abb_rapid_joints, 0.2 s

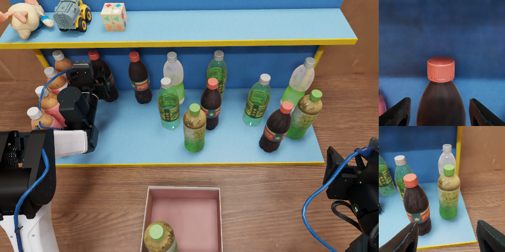R joints -34 35 34 -18 -27 -8, 263 -334 280, 95 -10 -28, -10 -99 0, 51. L joints 2 127 71 60 0 1, 609 269 196, 100 3 7, 3 -100 -1, 50. Camera 24 -21 741, 56 0 -83, -2 -100 -1
T_ROB_R: MoveAbsJ [-33.8,35.4,34.2,-17.6,-27.0,-8.0], vmax, fine, tool0;
T_ROB_R: g_MoveTo 51.0;
T_ROB_L: MoveAbsJ [1.6,127.2,70.9,60.4,0.3,1.0], vmax, fine, tool0;
T_ROB_L: g_MoveTo 50.4;

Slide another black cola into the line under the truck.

T_ROB_R: g_MoveTo 51.3;
T_ROB_L: MoveAbsJ [-3.5,122.4,64.3,63.2,0.6,0.5], vmax, fine, tool0;
T_ROB_L: g_MoveTo 50.8;
